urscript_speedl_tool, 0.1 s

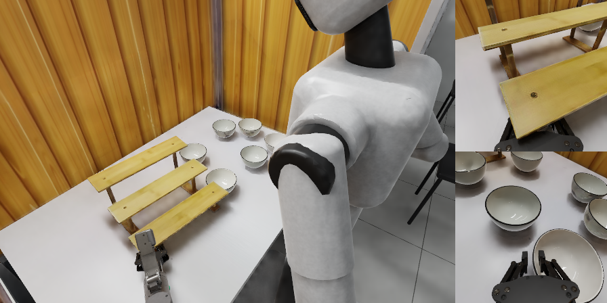R 218 680 875, -87 49 5, -5 -18 98, 18. L -232 702 424, -36 37 85, 92 0 39, 33. Camera 734, 0 62 78, 100 0 0

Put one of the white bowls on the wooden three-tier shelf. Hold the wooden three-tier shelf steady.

speedl(in_tool([0.000, 0.000, 0.000, -0.02, 0.00, -0.02]), a=5) # right
rq_move(255) # right
speedl(in_tool([-0.004, 0.002, 0.004, 0.00, 0.00, 0.00]), a=5) # left
rq_move(254) # left
